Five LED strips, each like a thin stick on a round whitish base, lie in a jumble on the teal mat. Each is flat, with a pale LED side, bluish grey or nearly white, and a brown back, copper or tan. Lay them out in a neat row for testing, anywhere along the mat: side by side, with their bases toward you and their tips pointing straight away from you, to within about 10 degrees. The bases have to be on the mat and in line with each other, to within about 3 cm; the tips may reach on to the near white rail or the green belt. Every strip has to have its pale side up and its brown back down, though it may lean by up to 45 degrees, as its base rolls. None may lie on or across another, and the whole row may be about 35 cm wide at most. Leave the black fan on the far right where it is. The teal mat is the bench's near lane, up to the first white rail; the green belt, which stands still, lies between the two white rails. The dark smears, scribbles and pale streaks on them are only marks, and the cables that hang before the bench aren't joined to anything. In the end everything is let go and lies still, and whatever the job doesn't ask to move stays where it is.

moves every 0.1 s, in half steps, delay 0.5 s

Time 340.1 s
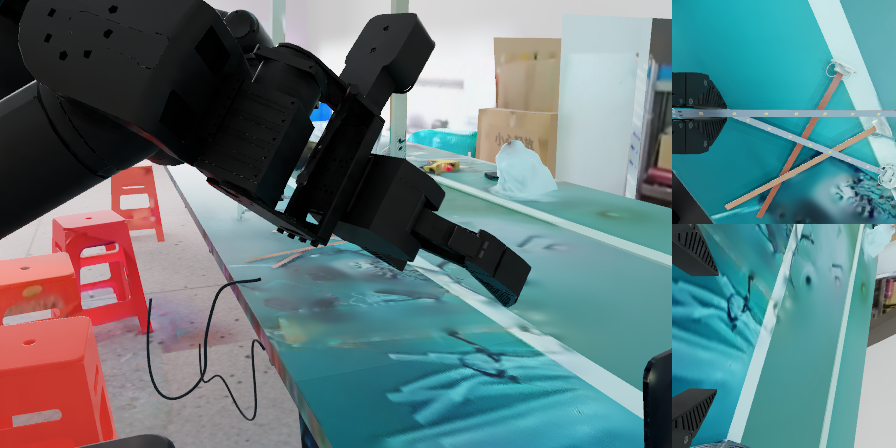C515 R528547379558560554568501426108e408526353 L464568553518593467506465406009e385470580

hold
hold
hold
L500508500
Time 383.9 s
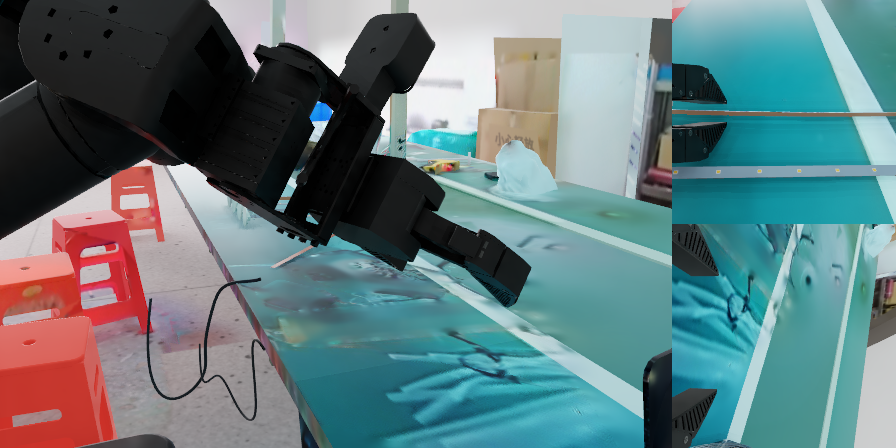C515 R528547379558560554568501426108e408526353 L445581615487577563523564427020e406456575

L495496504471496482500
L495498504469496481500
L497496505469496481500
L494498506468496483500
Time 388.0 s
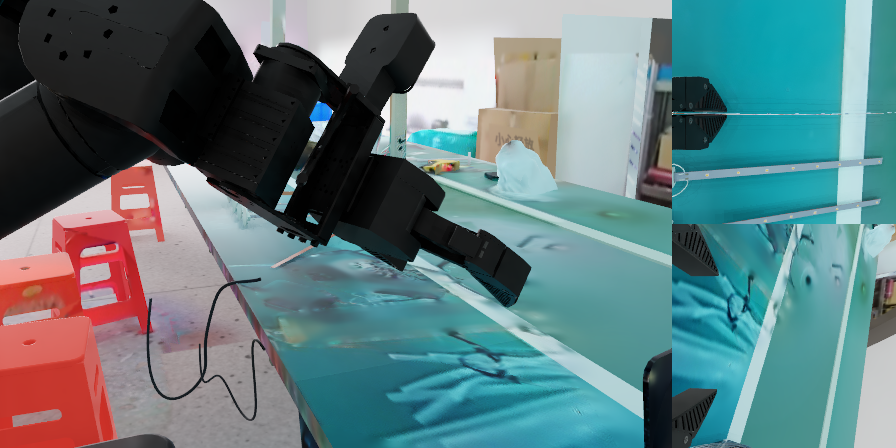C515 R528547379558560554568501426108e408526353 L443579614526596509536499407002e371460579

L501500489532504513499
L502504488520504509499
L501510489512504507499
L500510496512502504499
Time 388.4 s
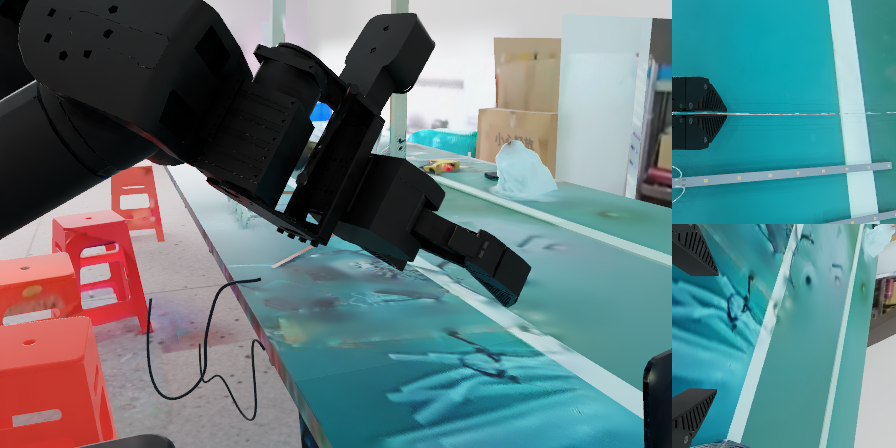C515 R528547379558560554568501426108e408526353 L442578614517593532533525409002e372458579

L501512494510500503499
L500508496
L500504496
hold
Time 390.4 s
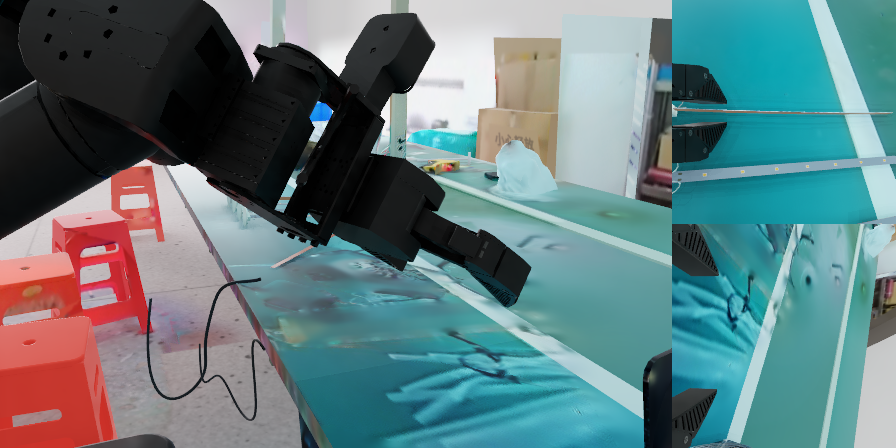C515 R528547379558560554568501426108e408526353 L443580612512588547528542414020e375460580

L496502507465496488500
L496502507465496488500
L498502508468496487500
L497504505468496487500
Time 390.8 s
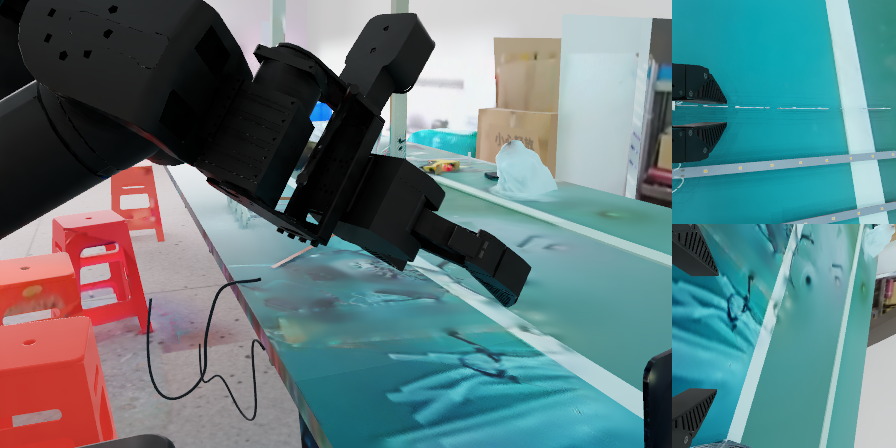C515 R528547379558560554568501426108e408526353 L443580612519594527532520407020e371460579

L494504506465496488500
L496504507465496488500
L495506509467496489500
L493510505466496491500
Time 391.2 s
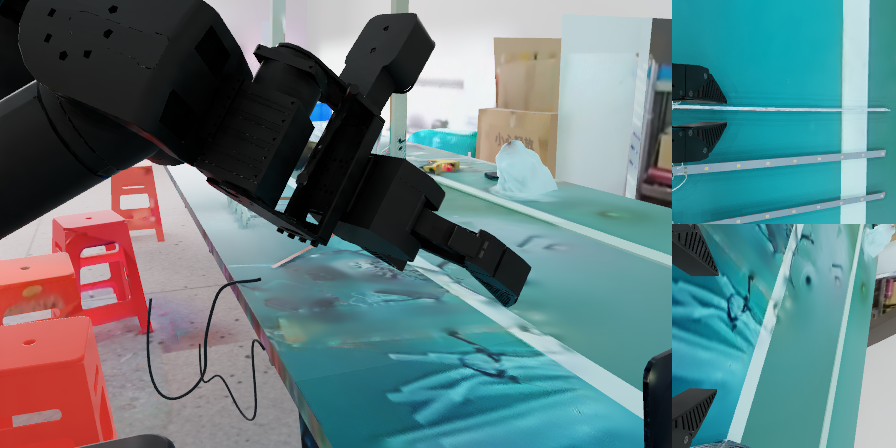C515 R528547379558560554568501426108e408526353 L444580611529596500534489407020e371463580

L490512506468496492500
L487514507468498492500
L487514507483500498500
L485518508
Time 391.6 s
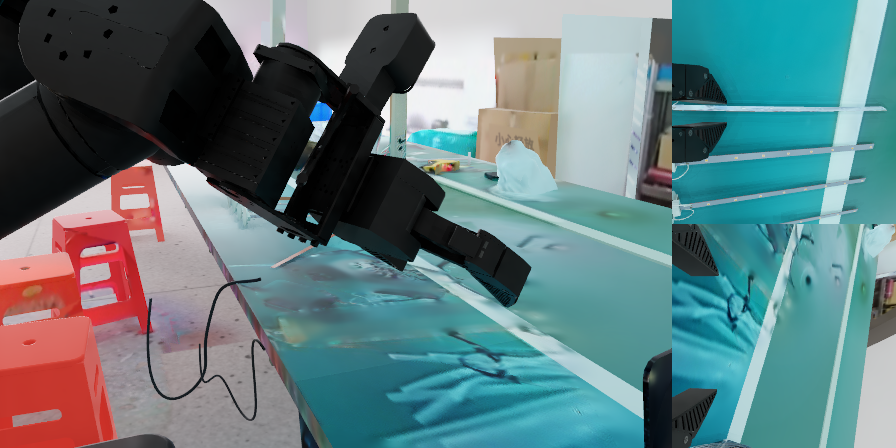C515 R528547379558560554568501426108e408526353 L445579611540589476533462414020e378468580

L495504502
hold
hold
hold
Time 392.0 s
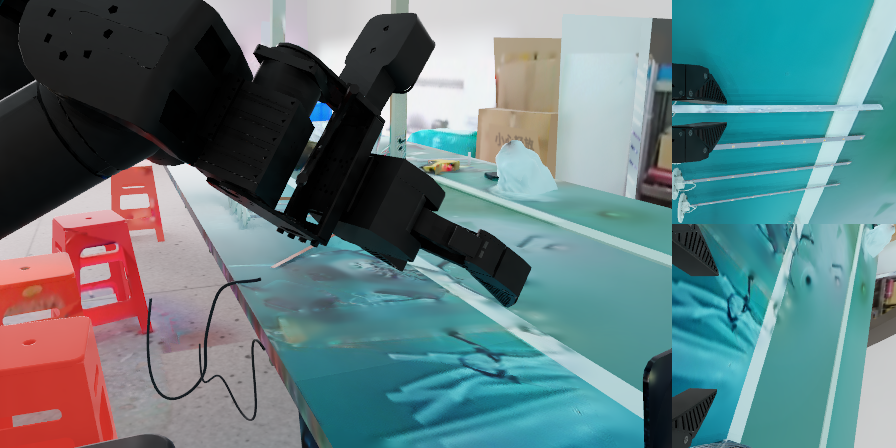C515 R528547379558560554568501426108e408526353 L445579611546579459531443424020e389474580

hold
L500500500500498500480
L500500500500500500480
L501500498498500499487
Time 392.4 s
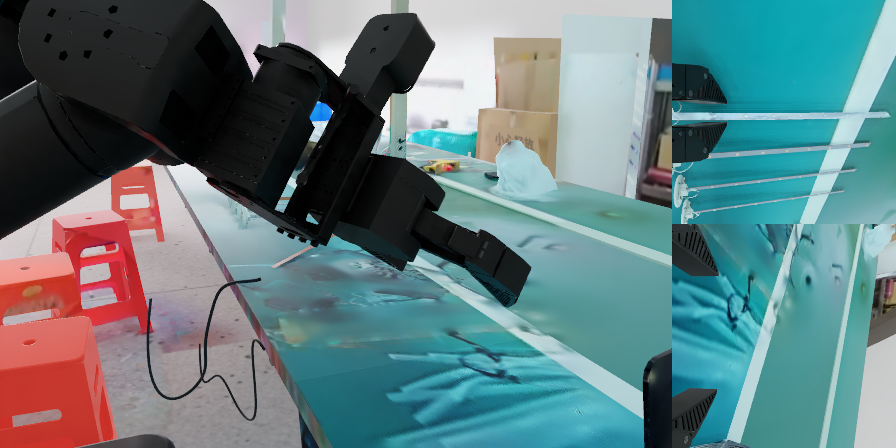C515 R528547379558560554568501426108e408526353 L444580612545580459532443424020e390476579

L500502500500500500495
L500502500500500500495
L500500500500500500495
L500492500510500503495
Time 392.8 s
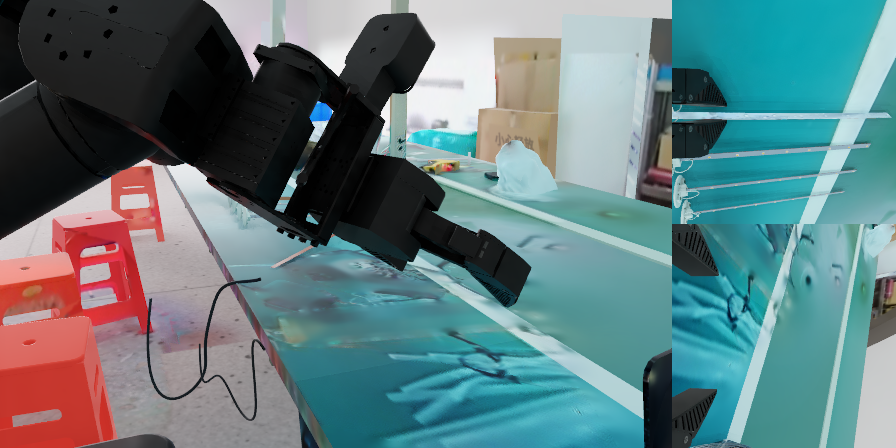C515 R528547379558560554568501426108e408526353 L444580612545579459532443424007e390476579

L500486500519502508495
L502484496525502509495
L507488495529502509495
L511490492530502507495
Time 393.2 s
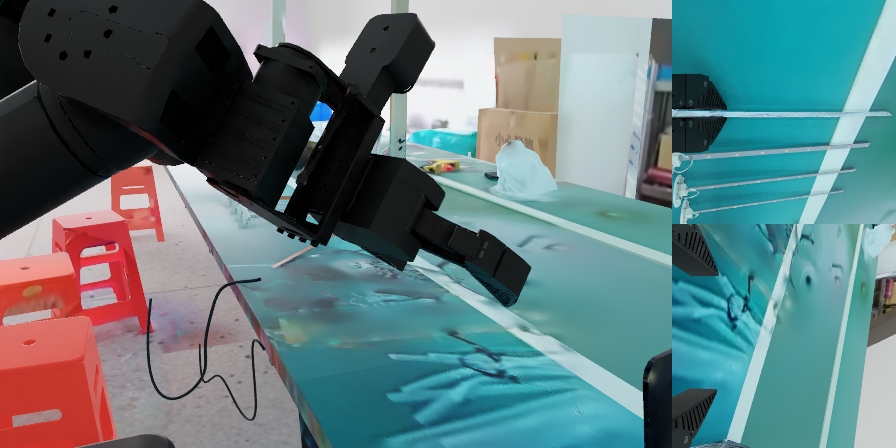C515 R528547379558560554568501426108e408526353 L444580612545579459532443424007e389475580

L512488491530504507495
L512490491530504507495
L512490491530504507495
L509492491531504510495
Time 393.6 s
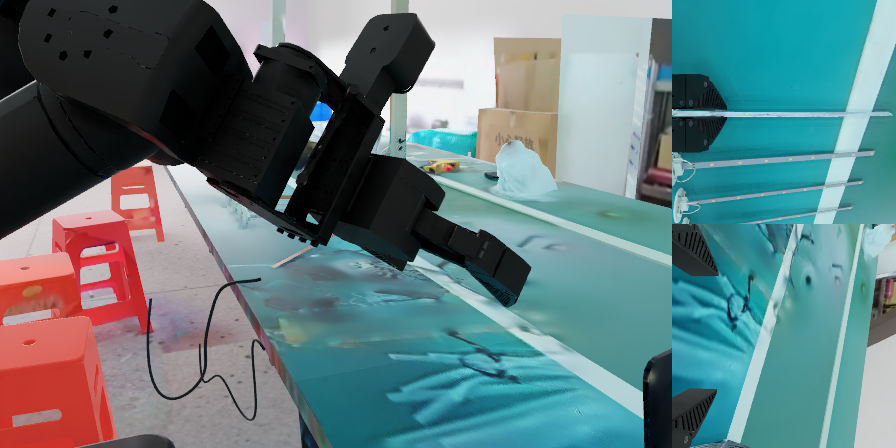C515 R528547379558560554568501426108e408526353 L442580613537589475535462415006e380468580

L506494492531504510495
L504496493533504511495
L499498493532504513495
L500498491530504512495
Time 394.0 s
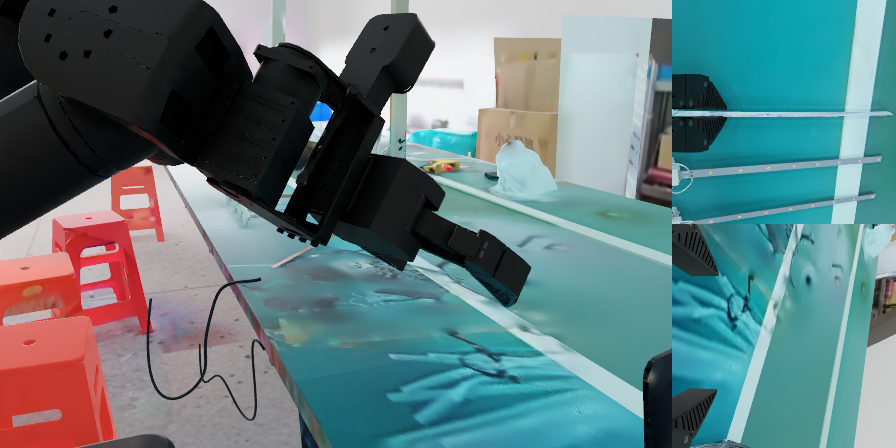C515 R528547379558560554568501426108e408526353 L442579613530595497536486408006e370465580

L502498492530502512495
L502500492532502513495
L503500490532504513495
L503506490521504507495
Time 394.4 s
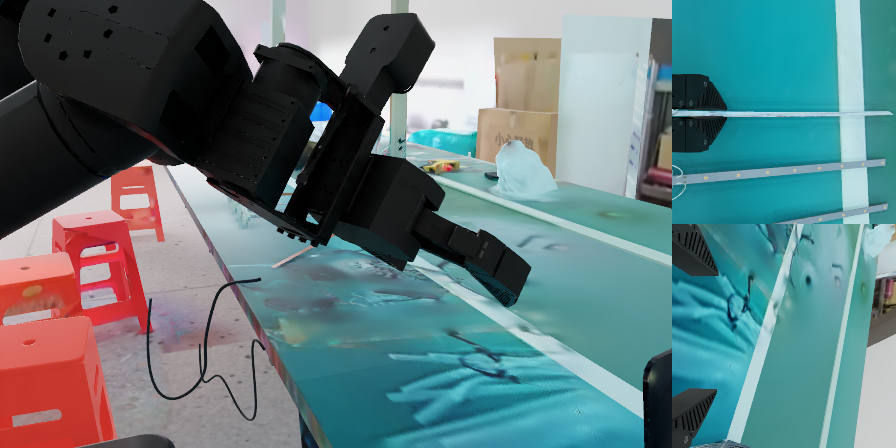C515 R528547379558560554568501426108e408526353 L443579614521596521534512407006e368462579

L503510490512502504495
L498512495511500506495
L500510496509502505495
L500508496
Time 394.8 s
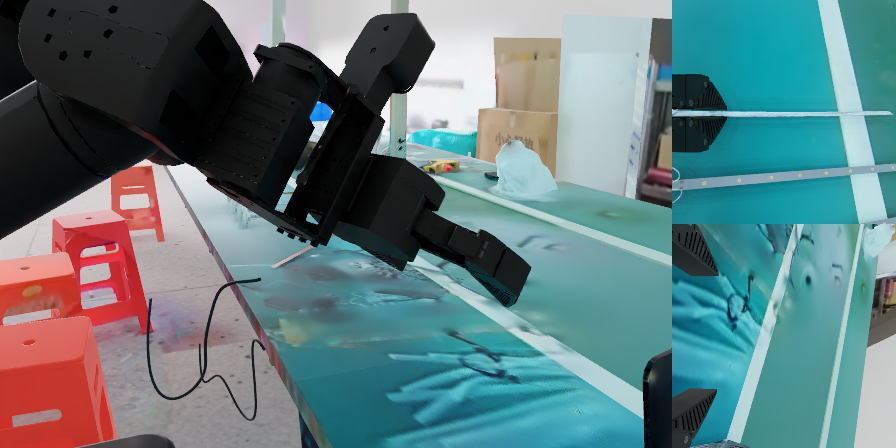C515 R528547379558560554568501426108e408526353 L442578614513589544531538413006e369464579

L499504497
hold
hold
hold
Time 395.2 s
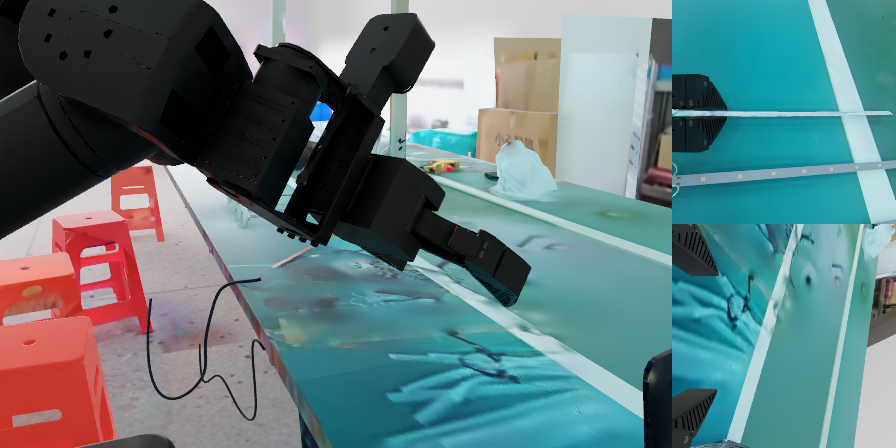C515 R528547379558560554568501426108e408526353 L443579613511585551528546416006e372465580

hold
L500500500500500500516
L500500500500500500516
L500500500500500500513
L500500500500500500505
hold
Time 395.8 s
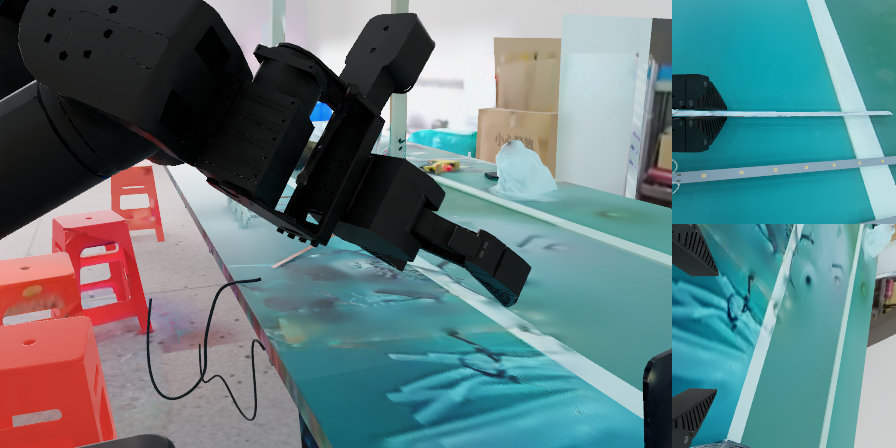C515 R528547379558560554568501426108e408526353 L443580613511585551528547416006e373465580

hold
hold
hold
L502502501487498495500
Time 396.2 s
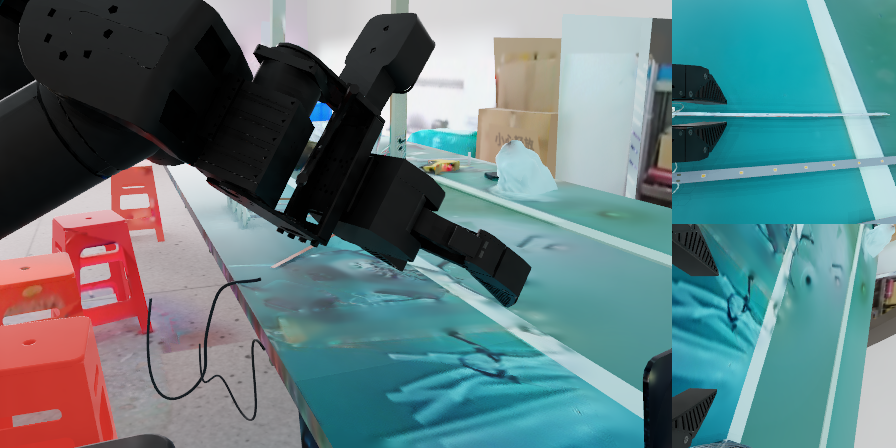C515 R528547379558560554568501426108e408526353 L443580613511585551528547416020e372465580

L503504499473498490500
L502500508471496487500
L504500509471496487500
L504500509472496489500
L501500510472496489500
L500500509472496489500
L501500512472496489500
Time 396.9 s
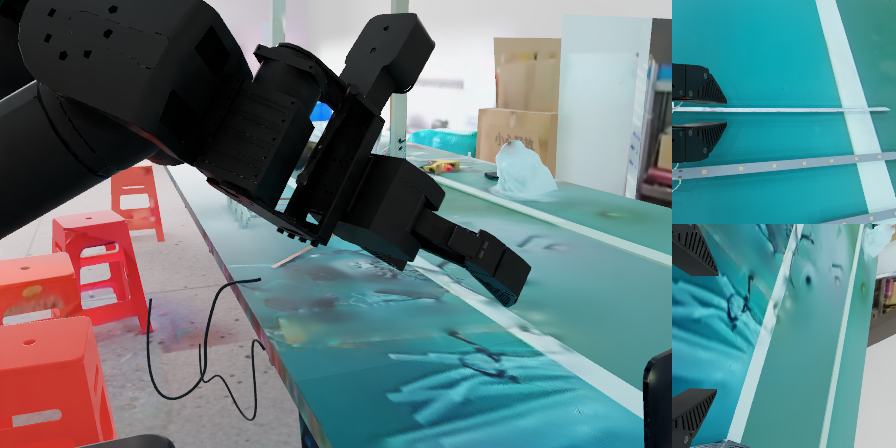C515 R528547379558560554568501426108e408526353 L443581612516591537530531410020e369467580

L500502509469496490500
L500504509469496490500
L500506509472496489500
L497508510471498491500
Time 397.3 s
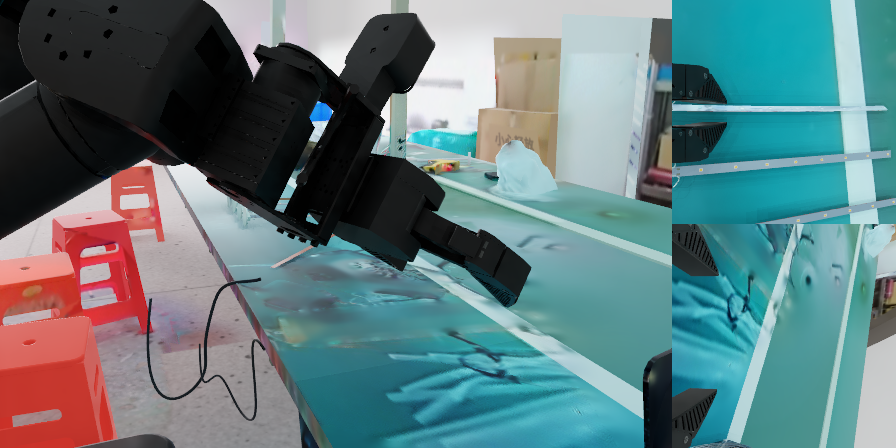C515 R528547379558560554568501426108e408526353 L445581612523596519533511406020e367467579

L492508507483498498500
L490508510
L496502500
hold
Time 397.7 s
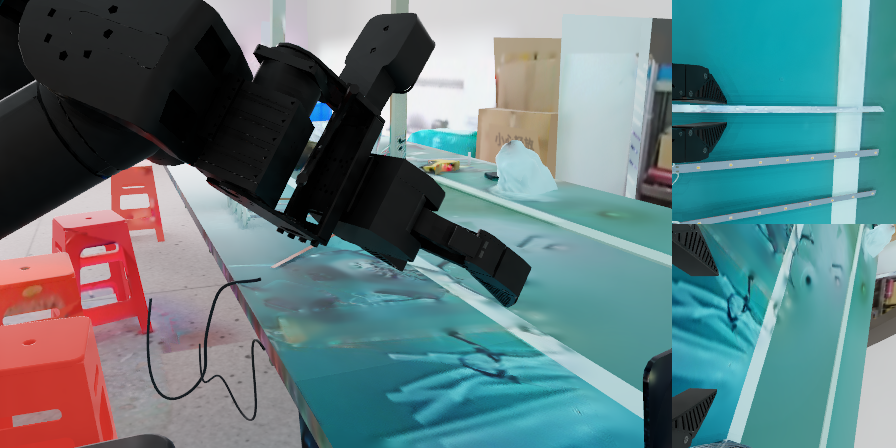C515 R528547379558560554568501426108e408526353 L446580612531595497535486407020e370468580

hold
hold
hold
L499502502500500500480
